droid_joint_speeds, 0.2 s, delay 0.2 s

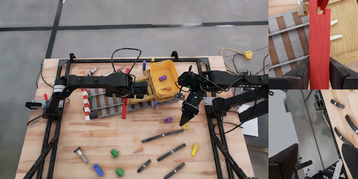R joints -5 61 55 -48 -51 46, -115 -208 255, -74 44 -50, 42 -27 -87, 57. L joints 2 124 116 -81 -19 -83, 71 41 154, 33 -3 -94, -8 -100 0, 20. Camera -315 -10 1017, 43 1 -90, -1 -100 -1

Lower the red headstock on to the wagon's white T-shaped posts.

[0.00, 0.00, 0.00, 0.00, 0.00, 0.00, 0.27, 0.08, 0.04, 0.08, -0.08, 0.05, -0.09, 1.00]
